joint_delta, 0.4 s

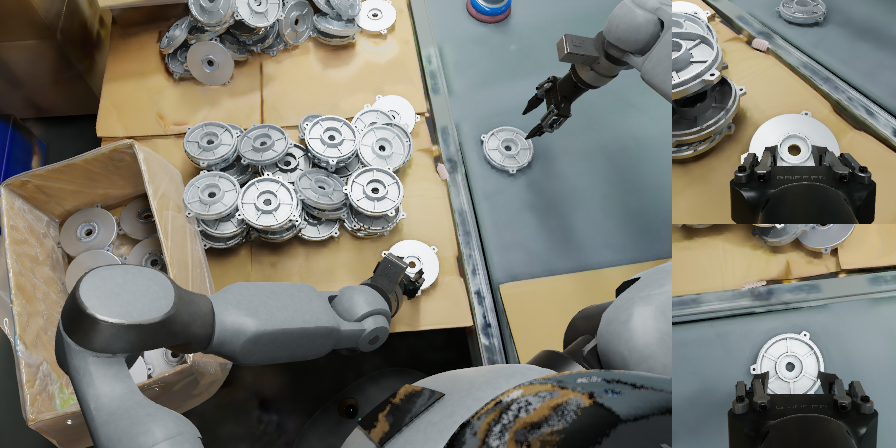R joints 30 0 -85 73 24 -12 -66, 362 -626 118, 18 18 -97, 79 -62 3, 60. L joints 167 89 -80 -103 -101 2 -32, 273 -252 30, 19 -65 -73, -95 -32 5, 42. Camera 116 54 983, 31 -22 -92, -58 -82 0

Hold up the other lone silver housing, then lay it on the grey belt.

R505472503521579514478500 L492494493486491503498458
